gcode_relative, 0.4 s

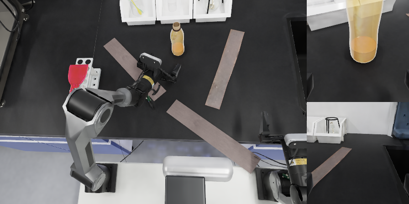R 180 -294 165, 99 2 -14, 3 -100 5, 99. L 436 73 57, 83 -42 -37, -46 -89 -1, 99. Camera -20 -9 834, 34 14 -93, 4 -99 -14

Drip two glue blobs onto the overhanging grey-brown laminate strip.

T2 G91 G1 X3.6 Y-3.9 Z15.2 A-1.1 B-1.9 C-0.1 S98.8
